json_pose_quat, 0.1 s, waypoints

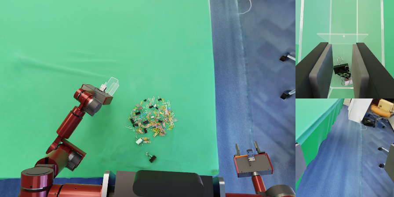R 289 -426 100, 93 2 -37, 13 -95 27, 78. L 551 314 50, 42 -22 -88, -45 -89 0, 17. Camera 7 46 1262, 40 2 -92, 5 -100 0
{"right": {"position": [0.289, -0.426, 0.100], "rotation": [0.075, 0.816, 0.130, 0.558], "gripper": 0.078}, "left": {"position": [0.551, 0.314, 0.050], "rotation": [0.059, 0.944, -0.226, 0.235], "gripper": 0.017}}

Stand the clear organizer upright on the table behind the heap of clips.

{"left": {"position": [0.550, 0.315, 0.097], "rotation": [0.057, 0.944, -0.226, 0.235], "gripper": 0.020}}
